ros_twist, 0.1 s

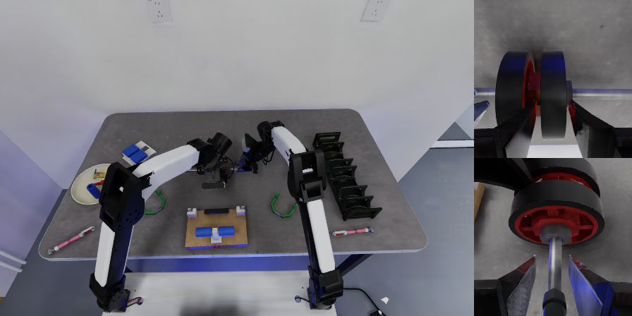R 452 -67 70, -12 71 -69, 99 3 -14, 31. L 427 30 95, 45 1 -89, -3 100 0, 35. Camera -126 -53 815, 64 -1 -76, -1 -100 0

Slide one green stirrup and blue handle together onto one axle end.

right_twist: {linear: {x: 0.006, y: -0.001, z: 0.005}, angular: {x: 0.00, y: 0.00, z: 0.00}}
right_gripper: {position: 0.032}
left_twist: {linear: {x: 0.006, y: -0.004, z: 0.006}, angular: {x: 0.00, y: 0.00, z: 0.00}}
left_gripper: {position: 0.036}
